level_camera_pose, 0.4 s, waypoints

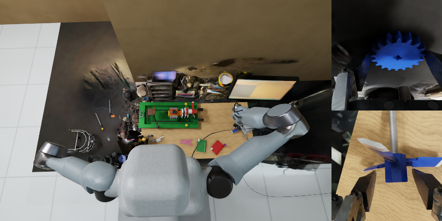R 520 1264 266, 32 95 -3, -85 27 -44, 49. L -365 1451 45, 47 87 13, -27 1 96, 67. Camera 1460, -1 96 29, 100 1 0
R630816316532595497415527456049 L409863261547587513473501596067

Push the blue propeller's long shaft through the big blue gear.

R630816316532595496414527456012 L409863261547587513473501596054
